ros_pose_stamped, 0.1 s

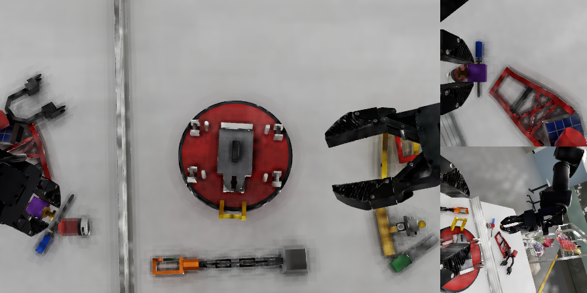R 392 -148 212, -6 95 -31, 96 -3 -28, 65. L 391 250 63, -9 -16 -98, 86 -52 1, 25. Camera 203 11 1071, 25 -2 -97, -8 -100 0
right_pose: {position: {x: 0.3917, y: -0.1482, z: 0.2119}, orientation: {x: -0.634, y: -0.503, z: -0.334, w: 0.483}}
right_gripper: {position: 0.0648}
left_pose: {position: {x: 0.3907, y: 0.2503, z: 0.0627}, orientation: {x: 0.867, y: 0.490, z: -0.077, w: 0.046}}
left_gripper: {position: 0.0251}

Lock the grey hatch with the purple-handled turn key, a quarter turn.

right_pose: {position: {x: 0.3934, y: -0.1394, z: 0.2186}, orientation: {x: -0.610, y: -0.543, z: -0.348, w: 0.461}}
right_gripper: {position: 0.0559}
left_pose: {position: {x: 0.3896, y: 0.2587, z: 0.0714}, orientation: {x: 0.892, y: 0.446, z: -0.052, w: 0.049}}
left_gripper: {position: 0.0000}
